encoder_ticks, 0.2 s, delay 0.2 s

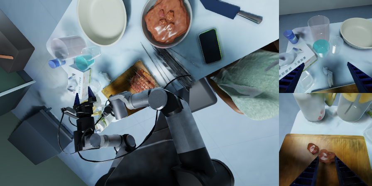R joints -61 -9 71 -78 -65 44 -114, 258 239 69, -8 70 -71, 99 11 -1, 39. L joints -9 9 8 -139 14 83 93, 443 230 240, 83 -10 -56, -13 -99 -2, 103. Camera 392 -399 787, -19 51 -84, -60 -74 -32
1354,1940,2858,1165,1309,2551,755,39,1949,2146,2143,470,2203,2998,3106,103

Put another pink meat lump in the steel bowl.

1346,1904,2847,1109,1316,2569,784,0,1949,2146,2143,470,2203,2998,3106,103
